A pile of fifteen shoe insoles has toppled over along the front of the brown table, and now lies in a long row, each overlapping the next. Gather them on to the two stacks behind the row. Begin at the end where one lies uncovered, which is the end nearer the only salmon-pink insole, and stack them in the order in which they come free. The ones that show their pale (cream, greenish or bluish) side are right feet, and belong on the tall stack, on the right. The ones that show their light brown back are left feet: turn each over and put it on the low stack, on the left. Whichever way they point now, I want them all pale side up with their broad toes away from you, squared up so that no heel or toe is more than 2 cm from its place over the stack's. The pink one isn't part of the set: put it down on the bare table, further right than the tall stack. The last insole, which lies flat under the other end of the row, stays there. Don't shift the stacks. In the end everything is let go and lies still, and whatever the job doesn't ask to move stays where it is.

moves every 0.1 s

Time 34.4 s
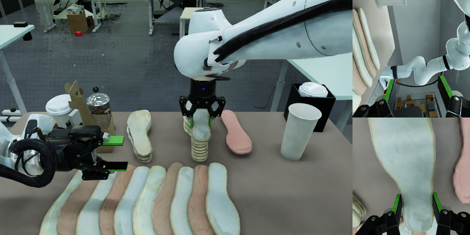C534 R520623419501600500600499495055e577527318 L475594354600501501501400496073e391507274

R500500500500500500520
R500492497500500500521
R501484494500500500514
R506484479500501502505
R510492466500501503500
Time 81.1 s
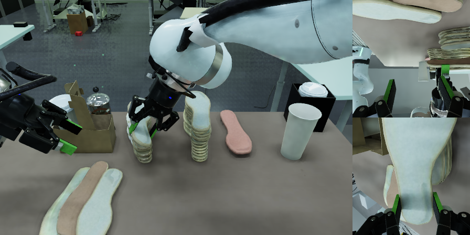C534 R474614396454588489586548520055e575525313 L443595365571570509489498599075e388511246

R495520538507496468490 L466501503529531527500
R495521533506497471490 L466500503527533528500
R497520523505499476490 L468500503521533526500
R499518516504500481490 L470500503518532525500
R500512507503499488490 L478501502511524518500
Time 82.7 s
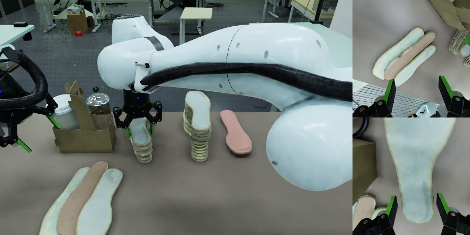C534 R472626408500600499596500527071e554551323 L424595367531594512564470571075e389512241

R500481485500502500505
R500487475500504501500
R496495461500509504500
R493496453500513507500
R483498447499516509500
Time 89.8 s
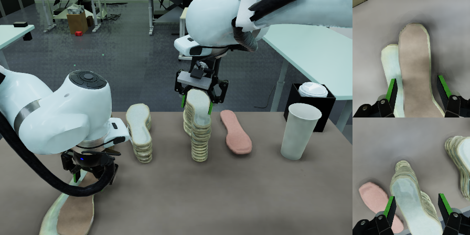C534 R514601405483599497409486538075e589515306 L440638371477597512595525481068e408506278

R484493458489546523500 L500503502500500500460
R485495466483547525500 L500502502500500500460
R484495463479545524500 L500501502500500500460
R483494462474542524500 L504490501500499500460
R483495463471540524500 L509479501500497499460
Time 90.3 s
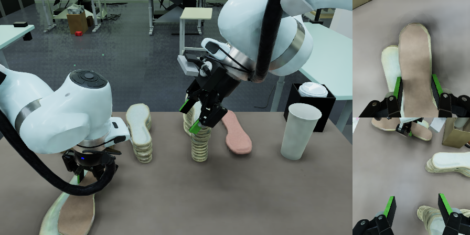C534 R507598387444582495472487595075e597508289 L441638371478597512595525481052e408506279

R484498463467537524500 L520469498502482488460
R484499463464534523500 L527469495504468478490
R483498463460529523500 L524477494501460471490
R483496464458526524500 L522483493497456469490
R482494465456522524500 L522485495492456469490
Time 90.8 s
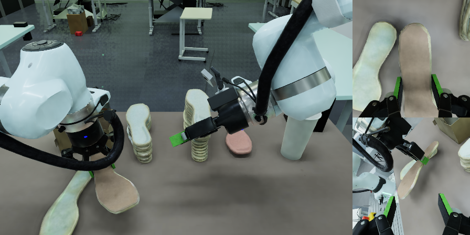C534 R497597365409542492524565572075e600506280 L453623370515598510585482549052e401506266

R481494465454518523500 L522483494488457470490
R476494470454512522500 L523482492483458470490
R474495477455509521500 L521482491480459470490
R477497489467504516500 L521482490474462470490
R482498497480502511500 L520481491471464471490
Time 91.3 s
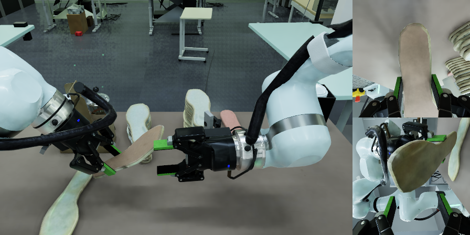C534 R487596352400504493503600502075e597507286 L464614366560580505509487599052e395506262

R491495502491500505500 L520481493467467472490
R496497501 L521480492465469473490
R499498501 L520481492461474473490
R500498501 L519482494458477473490
L519482496455483474490
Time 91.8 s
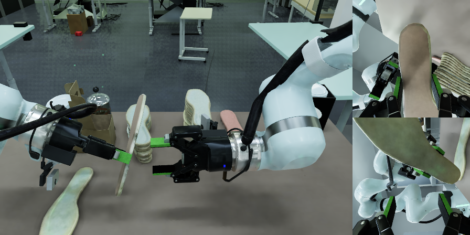C534 R485595352400501493501600498075e596508288 L474604361591541500472564572052e394506267

R499498501 L520481496454486475490
L519480497455491477490
L518482497456494479490
L513487499468498485490
L509491501480500490490
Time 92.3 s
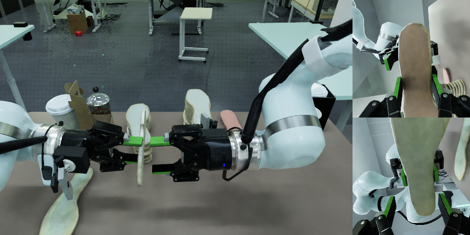C534 R485595352400500493501600498075e596508288 L483596359600503495497600505052e399507280

L504494502491500495490
L501497502
hold
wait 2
R491501499499501500500
R482502498498501500500
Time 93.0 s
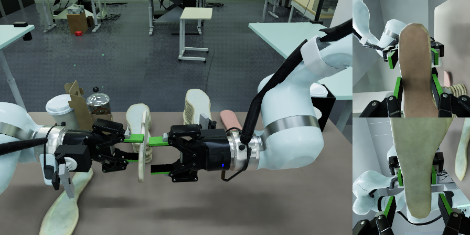C534 R484594352400500493500600497075e596508288 L483595359600500495500600500052e400507282

R484503498499501500460
R493501501500500500460
R501499503500501500460
R500499500500500500460
R500500499500500500460 L500500500500500500520
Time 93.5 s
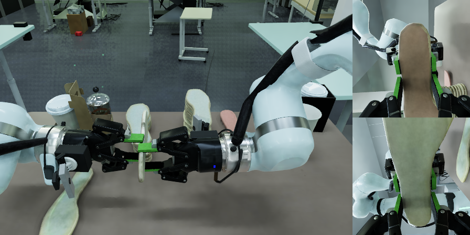C534 R480595352400500493500600496050e594508290 L483595359600500495500600500052e400507282

R500500499500500500460 L499500500500500500520
R504502507500500500460 L490500500500500500537
R507504514500500499460 L481500500500500500530
R502511535502500489490 L470500492500500500520
R492516548505500478490 L467500485499500500509
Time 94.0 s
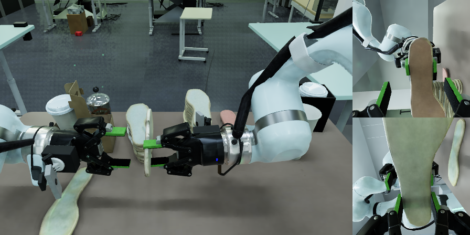C534 R482599361401511494511599498050e593510293 L475595358600500496500600500089e398507280

R485516554507499467490 L473499483
R486516547507498463490 L480499487
R490516541507498466490 L492501493
R491513537505498471490 L497501497
R494513532504497474490
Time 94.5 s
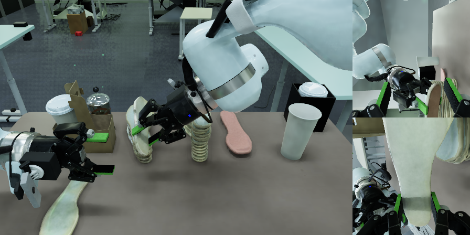C534 R476607383424565496564576512050e585514301 L468595354600500496500600500089e394506275

R495510532504498475490
R495509532503498474490
R495511534503497473490
R494512535503497472490
R494512535503497472490
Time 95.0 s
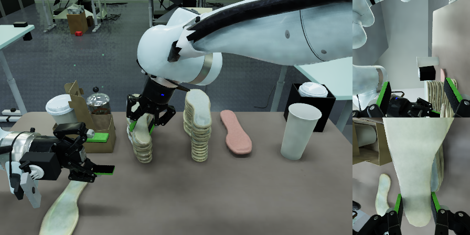C534 R473614400464593499591536521050e572526312 L468595354600500496500600500089e394506275

R494513529503497475490
R494514526502497478490
R498514517501498483490
R498513511501498485490
R499507505501499491490
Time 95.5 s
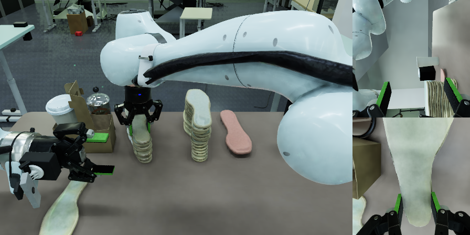C534 R472623409497600501596502527050e556547321 L468595354600500496500600500089e394506275

R499503502500500495490
hold
R501498501
hold
hold
hold
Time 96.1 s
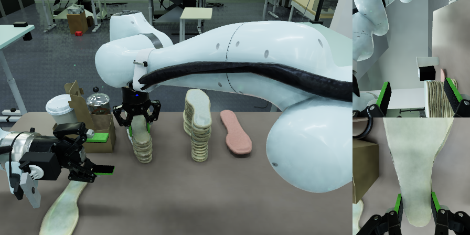C534 R472623409500600501596499527050e554551322 L468595354600500496500600499089e394506275

R500499500500500500520
R500500500500500500520
R501490500500500500540
R501480500500500500533
R511470493500500500524
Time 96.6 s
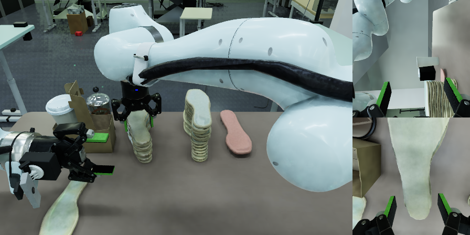C534 R472618409500600501596499527078e555549322 L468595354600500496500600499089e394506275

R520469488500500500515
R521476487500500500506
R515483491
R506496496
hold
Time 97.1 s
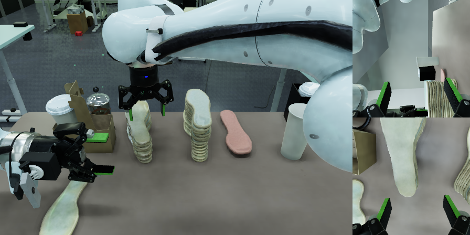C534 R479608405500600501596499527089e560537317 L468595354600500496500600499089e394506275

hold
hold
hold
hold
hold
hold
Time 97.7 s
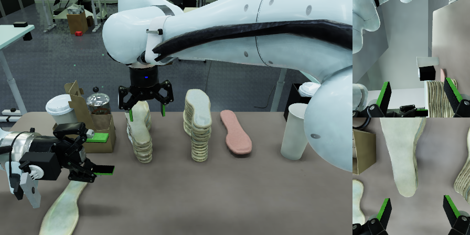C534 R479608405500600501596499527089e560537317 L468595354600500496500600499089e394506275

hold
hold
hold
hold
hold
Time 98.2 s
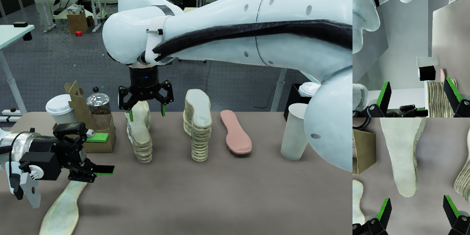C534 R479608405500600501596499527089e560537317 L468595354600500496500600499089e394506275

hold
hold
hold
hold
hold
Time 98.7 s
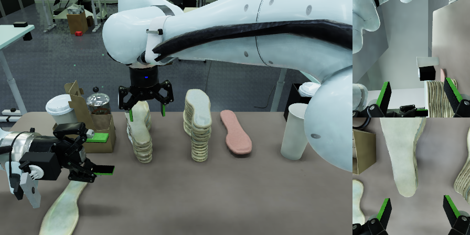C534 R479608405500600501596499527089e560537317 L468595354600500496500600499089e394506275

done
